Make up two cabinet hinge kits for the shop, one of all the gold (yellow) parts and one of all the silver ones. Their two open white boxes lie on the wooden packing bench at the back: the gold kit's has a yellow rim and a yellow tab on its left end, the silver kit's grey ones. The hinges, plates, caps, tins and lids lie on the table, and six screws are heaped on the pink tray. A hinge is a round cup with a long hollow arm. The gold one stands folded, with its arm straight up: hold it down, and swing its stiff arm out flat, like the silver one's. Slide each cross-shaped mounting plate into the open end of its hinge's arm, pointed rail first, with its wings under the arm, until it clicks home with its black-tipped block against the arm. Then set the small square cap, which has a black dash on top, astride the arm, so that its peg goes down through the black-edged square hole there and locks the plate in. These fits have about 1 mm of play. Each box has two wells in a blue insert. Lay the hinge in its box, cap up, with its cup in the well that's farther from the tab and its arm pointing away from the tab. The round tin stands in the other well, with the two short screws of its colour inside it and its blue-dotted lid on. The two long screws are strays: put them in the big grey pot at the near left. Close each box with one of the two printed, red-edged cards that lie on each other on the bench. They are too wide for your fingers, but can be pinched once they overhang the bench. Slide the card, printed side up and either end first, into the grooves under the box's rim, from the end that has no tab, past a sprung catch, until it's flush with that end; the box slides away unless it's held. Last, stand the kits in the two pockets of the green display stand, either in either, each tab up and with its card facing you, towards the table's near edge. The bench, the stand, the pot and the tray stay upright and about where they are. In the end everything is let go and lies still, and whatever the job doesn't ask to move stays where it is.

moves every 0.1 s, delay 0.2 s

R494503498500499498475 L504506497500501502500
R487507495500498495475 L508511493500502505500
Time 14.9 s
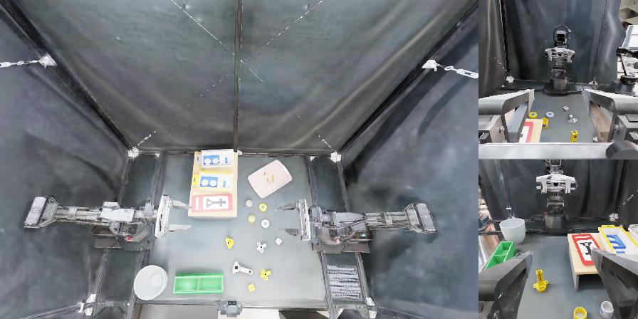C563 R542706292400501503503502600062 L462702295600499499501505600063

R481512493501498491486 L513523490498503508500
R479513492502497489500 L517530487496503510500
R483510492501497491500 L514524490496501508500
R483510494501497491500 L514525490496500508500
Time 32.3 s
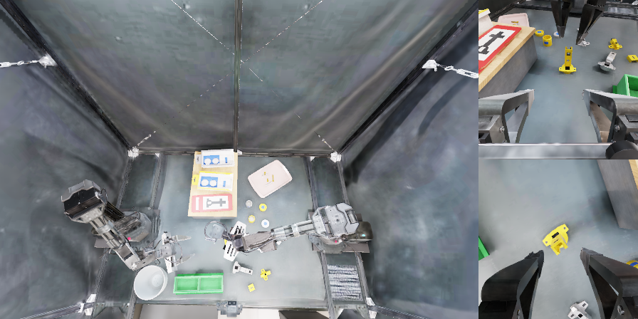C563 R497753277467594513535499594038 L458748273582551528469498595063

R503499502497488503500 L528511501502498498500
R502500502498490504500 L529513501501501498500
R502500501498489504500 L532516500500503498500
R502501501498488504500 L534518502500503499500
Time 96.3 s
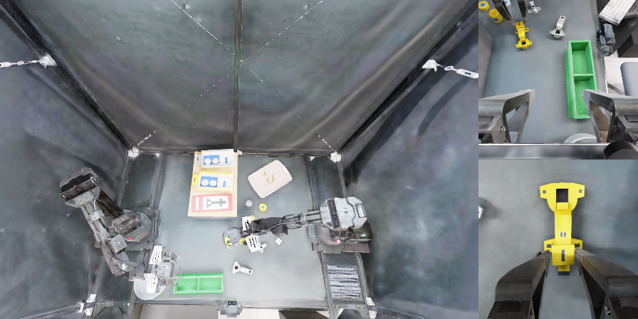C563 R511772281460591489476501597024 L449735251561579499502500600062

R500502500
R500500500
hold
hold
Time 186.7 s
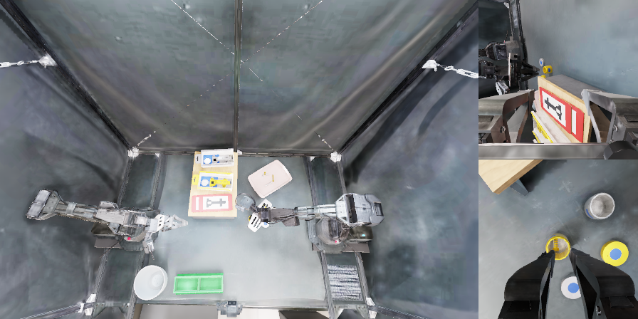C563 R525763307471594520558501581014 L450734290581559499559419499062

R522501538496518496514
R516502528496514496508
R515501528496514497500
R516502531495516496500
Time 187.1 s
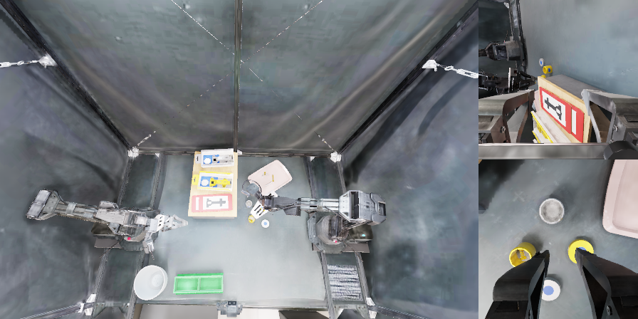C563 R532762320479595521573501568026 L450734290581559499559419499062

R512501527496514497500
R512502529496515497500
R513503531495516497500
R510503526496513498500
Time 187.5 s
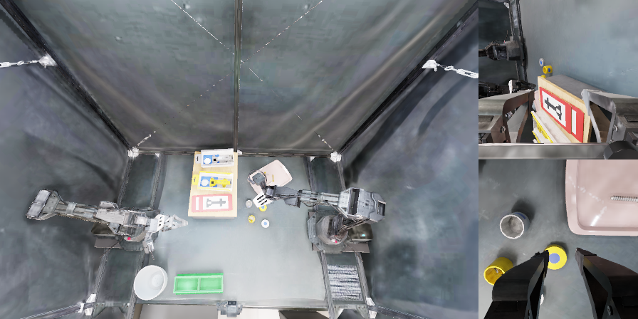C563 R538763329487597519584501554027 L450734290581559499559419499062

R512504529495514498500
R513505531494516497500
R511504526495513498500
R512504528495514498500
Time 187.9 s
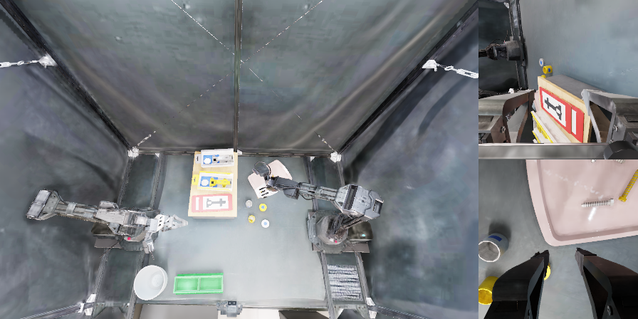C563 R543764338493599516592501539027 L450734290581559499559419499062

R513505530494516498500
R511505526495513498500
R511505525495512499500
R508504522496511500500
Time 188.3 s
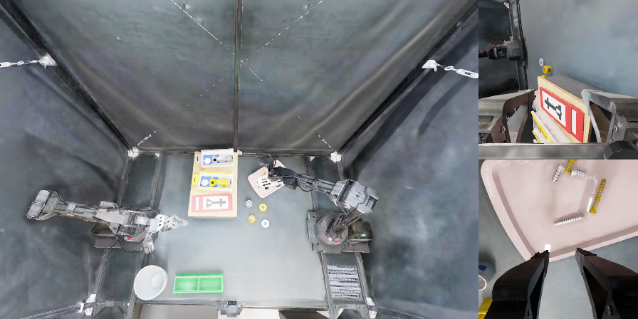C563 R548765347498599510598500522027 L450734290581559499559419499062

R507504520496510499500
R506503519496509499500
R504503515497507500500
R503503513498505500500
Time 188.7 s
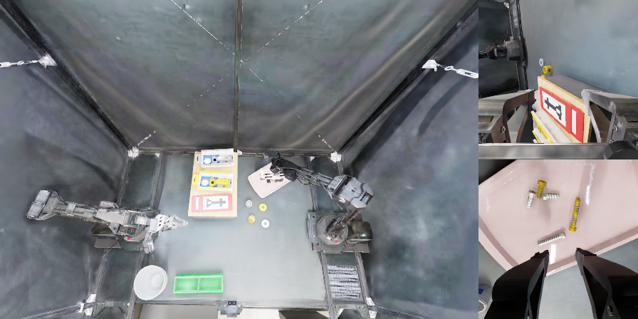C563 R552767354501600505600499509027 L450734290581559499559419499062

R502503511498504500500
R502503510498504500500
R502504509498504500500
R501504509498504500500
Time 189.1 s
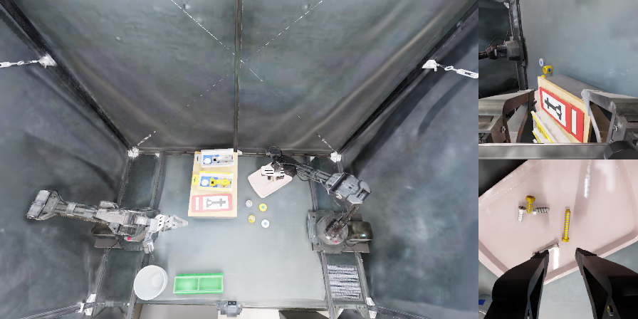C563 R554768357502600502600498503027 L450734290581559499559419499062

R501503509498504500500
R500501507
R499500505
R498500503
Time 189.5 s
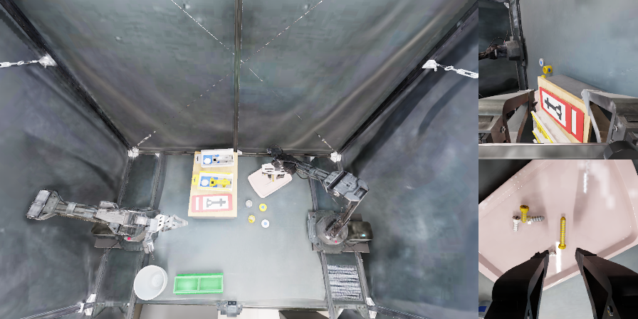C563 R555769359502600500600498499027 L450734290581559499559419499062

R498500503
R498500503
R498500503
R499499503
hold
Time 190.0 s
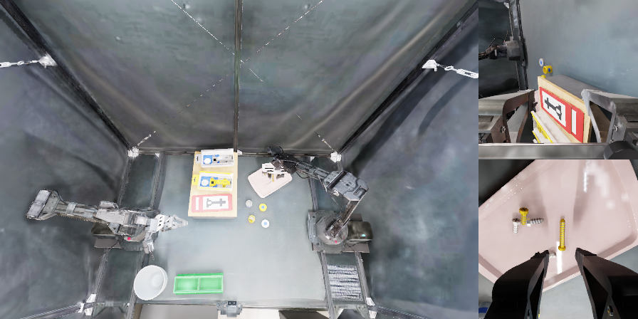C563 R555769360502600500600498498027 L450734290581559499559419499062

hold
hold
hold
hold
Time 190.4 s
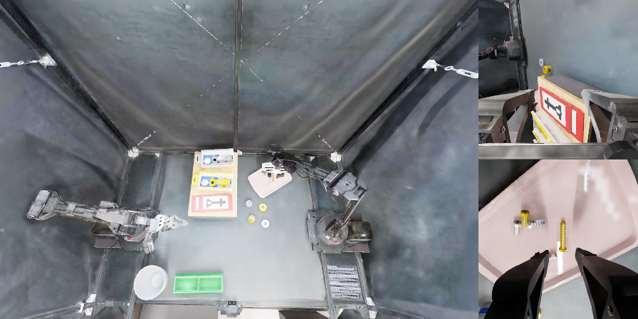C563 R555769360502600500600498498027 L450734290581559499559419499062

R500505500500499499494 L506499500500500502482
R501510500500499499494 L514496500501499504482
R501514500 L526491501501499505490
R501515499 L535487500501499505500
R502512498 L528490500501499503500
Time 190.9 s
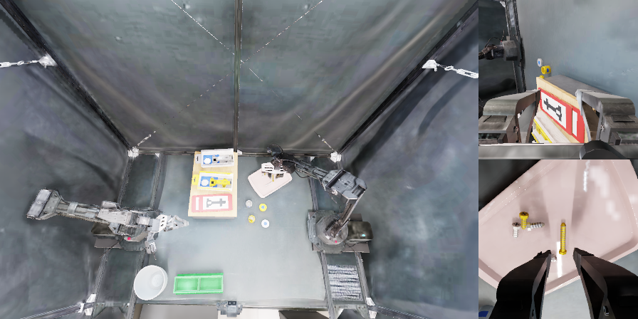C563 R554771360502600500600498498022 L453734290578562499562422499045

R504511496 L530488501500499501500
R504510496 L535486501500499501500
R504510496 L536485502
R503508496 L538484502
